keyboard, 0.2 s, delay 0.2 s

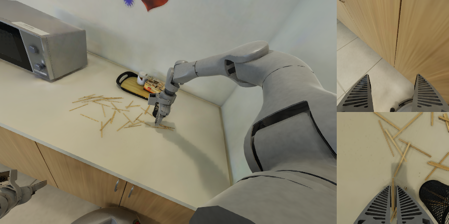R 124 600 600, 0 100 0, -11 0 99, 13. L -392 817 238, -23 85 48, 89 -1 45, 119. Base. Head -33 45. Camera 641, 21 62 76, 95 -32 0

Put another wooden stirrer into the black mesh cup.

-
